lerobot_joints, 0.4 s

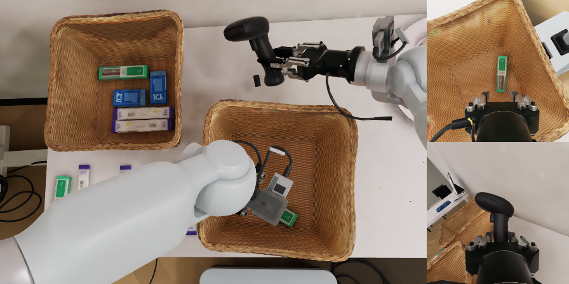R joints 9 72 -71 29 95 -15 -52, 721 10 181, 29 87 -40, 71 -48 -52, 35. L joints -40 -69 101 -91 -43 20 44, 439 40 130, -5 -15 -99, -89 46 -2, 49. Camera 433 45 905, 15 10 -98, 0 -99 -10
{"right_j1.pos": 8.8, "right_j2.pos": 72.2, "right_j3.pos": -70.5, "right_j4.pos": 29.3, "right_j5.pos": 95.3, "right_j6.pos": -15.5, "right_j7.pos": -51.8, "right_grip.pos": 39, "left_j1.pos": -39.8, "left_j2.pos": -69.2, "left_j3.pos": 101.3, "left_j4.pos": -91.1, "left_j5.pos": -42.9, "left_j6.pos": 19.9, "left_j7.pos": 43.8, "left_grip.pos": 54}

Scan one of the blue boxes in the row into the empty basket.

{"right_j1.pos": 8.8, "right_j2.pos": 72.2, "right_j3.pos": -70.5, "right_j4.pos": 29.3, "right_j5.pos": 95.3, "right_j6.pos": -15.5, "right_j7.pos": -51.8, "right_grip.pos": 0, "left_j1.pos": -28.7, "left_j2.pos": -73.9, "left_j3.pos": 99.9, "left_j4.pos": -85.4, "left_j5.pos": -37.8, "left_j6.pos": 19.2, "left_j7.pos": 40.9, "left_grip.pos": 55}
